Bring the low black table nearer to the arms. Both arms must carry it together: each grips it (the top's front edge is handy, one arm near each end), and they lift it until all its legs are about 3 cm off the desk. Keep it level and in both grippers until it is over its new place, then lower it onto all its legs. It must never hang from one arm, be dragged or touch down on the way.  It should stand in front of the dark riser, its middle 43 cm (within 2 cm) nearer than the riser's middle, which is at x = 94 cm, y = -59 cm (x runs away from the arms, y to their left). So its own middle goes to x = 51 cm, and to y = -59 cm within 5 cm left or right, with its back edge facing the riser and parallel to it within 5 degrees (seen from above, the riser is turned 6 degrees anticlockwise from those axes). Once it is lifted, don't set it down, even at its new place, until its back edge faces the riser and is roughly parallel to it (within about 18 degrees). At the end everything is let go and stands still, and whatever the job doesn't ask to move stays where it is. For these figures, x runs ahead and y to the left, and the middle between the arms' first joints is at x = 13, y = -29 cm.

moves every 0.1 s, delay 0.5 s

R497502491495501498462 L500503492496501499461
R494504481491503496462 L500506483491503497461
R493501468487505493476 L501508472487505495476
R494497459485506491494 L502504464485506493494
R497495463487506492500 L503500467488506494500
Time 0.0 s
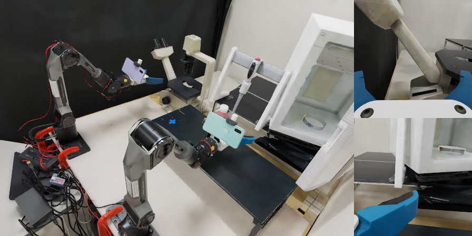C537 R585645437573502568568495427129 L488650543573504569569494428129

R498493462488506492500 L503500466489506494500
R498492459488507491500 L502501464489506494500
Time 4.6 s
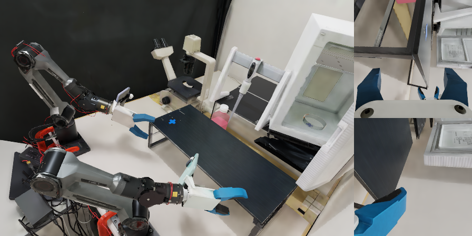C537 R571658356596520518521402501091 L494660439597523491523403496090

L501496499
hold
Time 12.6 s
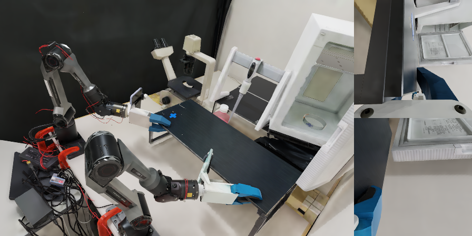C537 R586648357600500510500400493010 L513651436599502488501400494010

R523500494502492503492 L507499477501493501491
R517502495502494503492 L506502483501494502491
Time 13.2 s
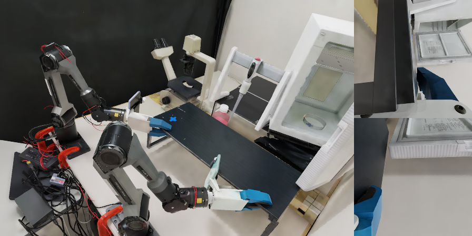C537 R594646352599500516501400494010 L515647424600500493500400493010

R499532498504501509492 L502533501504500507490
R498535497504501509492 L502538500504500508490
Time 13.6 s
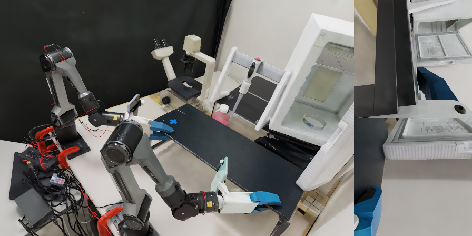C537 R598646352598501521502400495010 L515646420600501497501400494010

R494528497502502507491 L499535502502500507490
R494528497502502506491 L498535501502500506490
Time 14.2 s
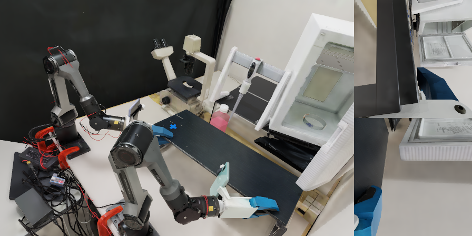C537 R599653352597507522507400498010 L516652420600504498503400495011

R491532497497501507491 L496537503497500509490
R491533498496501508492 L496538504495500509490
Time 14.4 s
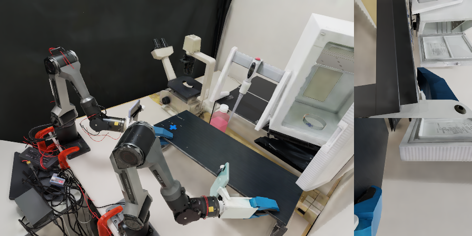C537 R599653352597506522507400497010 L516653420600503498502400495011

R491533499496501508492 L496539505495499509490
R490533500496501508492 L496538506495499509491
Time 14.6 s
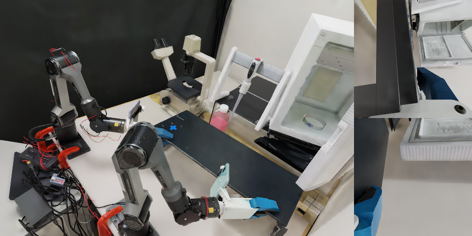C537 R599654351597506521507400497010 L516654420600502498502400494011

R490531500497500507492 L496535507496498509491
R490529501498500507492 L497533508496498508491
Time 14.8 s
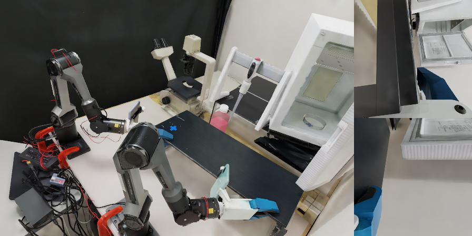C537 R599655351598506521507400498010 L516654419600502497502400494010

R490526502498500507493 L497532509497498508491
R490526503498500507493 L497530510496498508491
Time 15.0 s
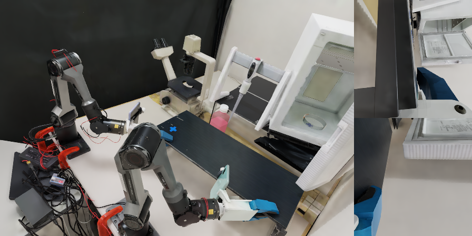C537 R599655350598507521507400499009 L516655419600502497502400495010

R490526503499500507493 L497530510497498508491
R490526503499500507493 L497529509497498508491
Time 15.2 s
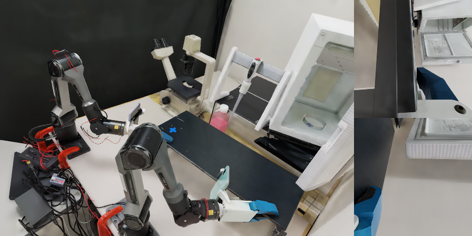C537 R599657350598508520508400500009 L516656418600503496503400496009

R491522503499499506493 L497526508498498507492
R493518504499499505493 L499521508499498506492
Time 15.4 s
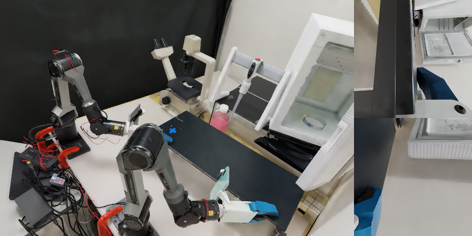C537 R599657350598508520508400500009 L516657418600503496503400496009

R494517504500499505493 L499520507500498506492
R494517504500499505493 L499519506500498507492
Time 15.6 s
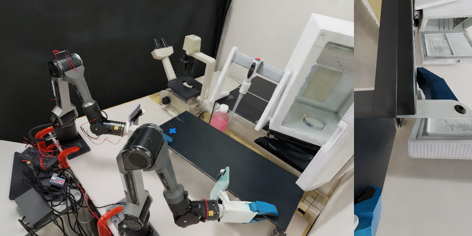C537 R599658349598509520509400500009 L516657417600503495503400497009

R495516502500499505493 L499519505501499507492
R496516502500500505493 L499519504501499507492
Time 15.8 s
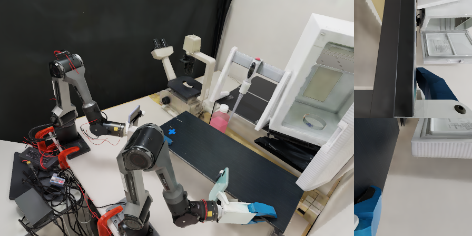C537 R599659349598509519509400501008 L515658417600503495503400499008

R496515502500500505493 L499518504501499506492
R496515501500500505493 L499517503501499506492
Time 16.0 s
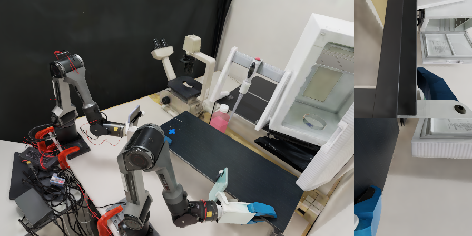C537 R598658349598509519509400501008 L515658417600503495503400499008

R495514500500500505540 L498516501501499506540
R494513498500500505540 L496515499501499506540
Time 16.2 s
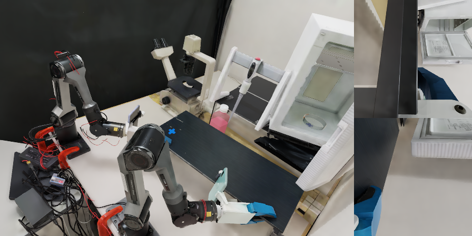C537 R598658349598508519508400501008 L515658418600503495503400499008

R492512495498500506540 L493512494500500506540
R491514491497500507540 L491507487499502504540
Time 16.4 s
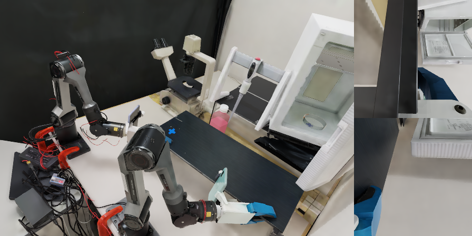C537 R598658349598508519508400501008 L515658418600503495503400499008

R486517489496502509533 L484501485499505505532
R482520489495504512518 L478495484498507506517
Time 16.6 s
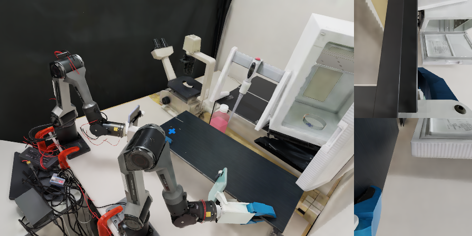C537 R598658350598508519508400500017 L515659419600503497503400499017

R480524488495506514505 L474493483499509506500
R482530484495508515500 L475495481499509506500
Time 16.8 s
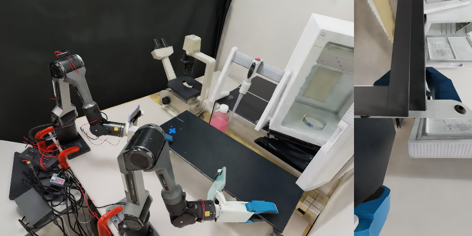C537 R597656350598505520506400498051 L515661421600506499506400498051

R484531484496508515500 L478497480499509505500
R488532485496507514500 L482498480499509504500
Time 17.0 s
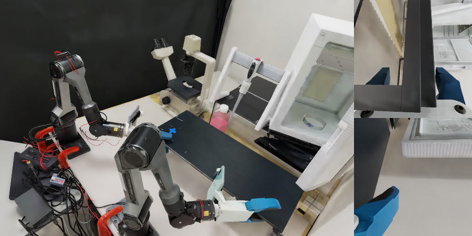C537 R595653350598502522503400497079 L514662421600508501508400498079

R489532484497507514500 L484499481499508504500
R490532483497507513500 L485499481499508503500
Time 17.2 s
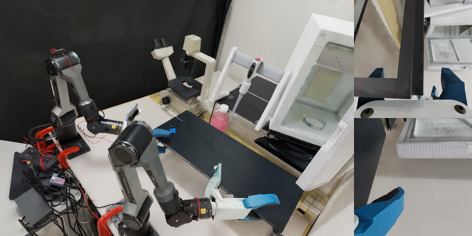C537 R592650350598503521503400498084 L511660422599510500510401498083

R490533483497507514500 L485498480500508503500
R490533483496507514500 L485498481499508503500
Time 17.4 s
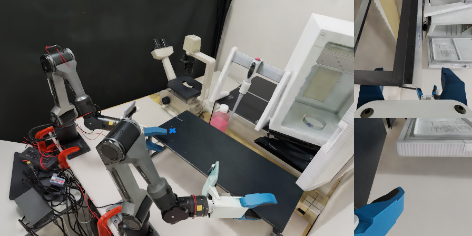C537 R590650349598504518504400499084 L508659422599513498512401498083

R490533483496507514500 L485498481500508503500
R490534484496507513500 L487499482499508503500
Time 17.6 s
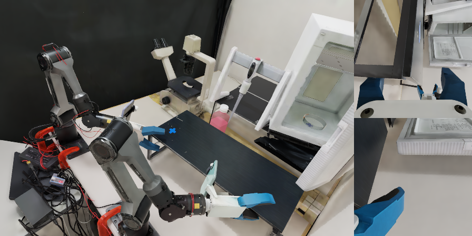C537 R589649349598504517505400498084 L506659422599514496514401498083

R493534485496506513500 L490500482500507502500
R495534485496505513500 L492500482499506501500
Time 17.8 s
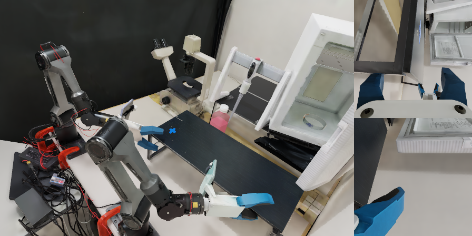C537 R587649348599505516505400498084 L504659422599515495515401498083

R496533485496505513500 L493499482499506501500
R496532486496505512500 L494498483499506500500
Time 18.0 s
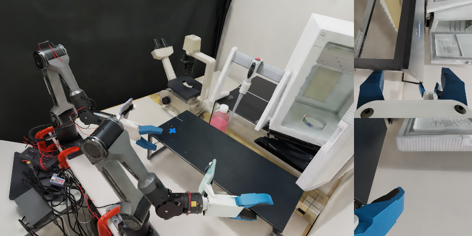C537 R586649347599505514506400498084 L503658421598516494516401498083

R497532485496505512500 L494498484499505500500
R497532485496505512500 L495499486499505500500
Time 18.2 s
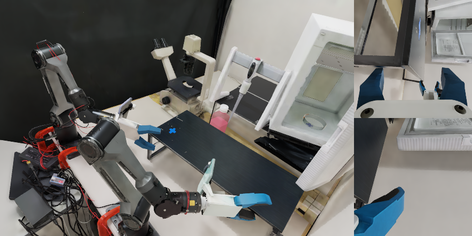C537 R586649347599506514506400498084 L502658421598517493517401498083

R497530486496505512500 L496499490499503501500
R497527488497504510500 L498500494
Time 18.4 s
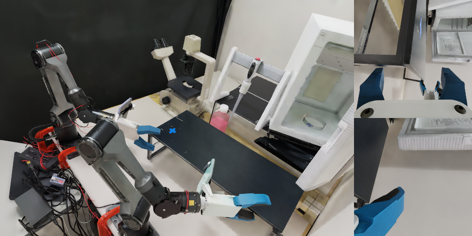C537 R585649348599506514507400497084 L502659421598518492517402497083

R498521490498503508500 L499500497
R498513493499502505500
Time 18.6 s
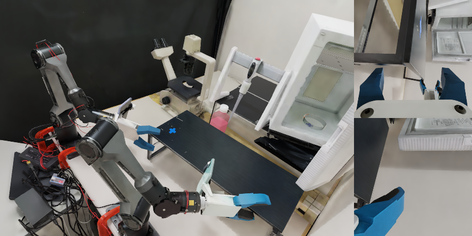C537 R585649347599506514507400497084 L501659420598517491517402497083

R499510496499501504500
R500506498
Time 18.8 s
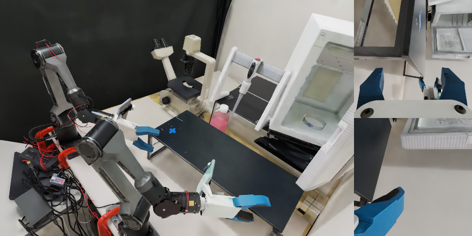C537 R585651347599509513509400498084 L501658418598517489517402497083

R500503500
hold
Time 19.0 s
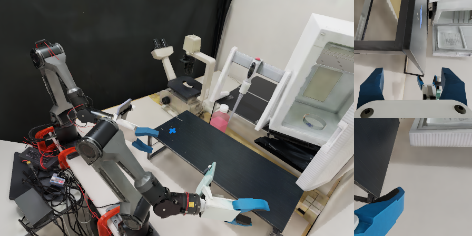C537 R585654345599513511513401500084 L500659417598518487518402497083

hold
hold
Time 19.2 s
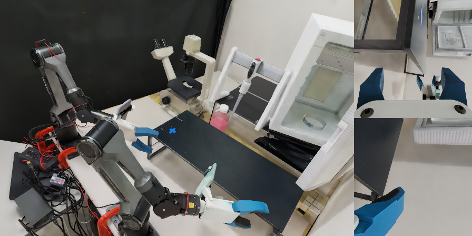C537 R584656344598516510516401501084 L500659417597518487518402497083

hold
hold
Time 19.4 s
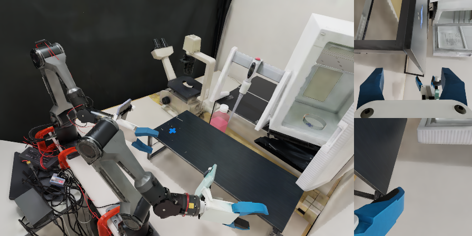C537 R584657344598517510517401501084 L500659417598518488518402497083

hold
hold
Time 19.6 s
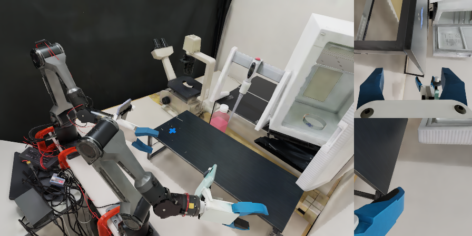C537 R584657344598517510517401501084 L500659417598518488518402498083

hold
hold
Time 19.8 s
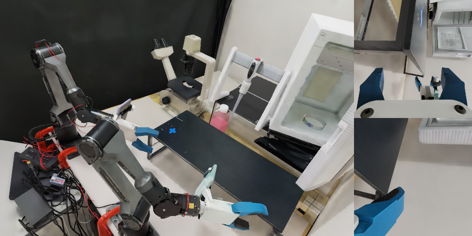C537 R584657344598517510517402501084 L500659417598518488518402498083

hold
hold
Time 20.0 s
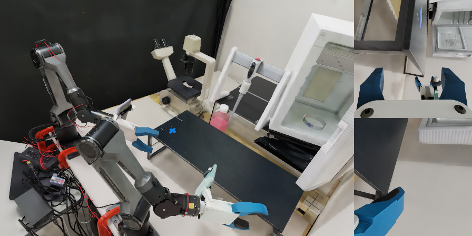C537 R584657344598517510517402501084 L500659417598518488518402498083

hold
hold
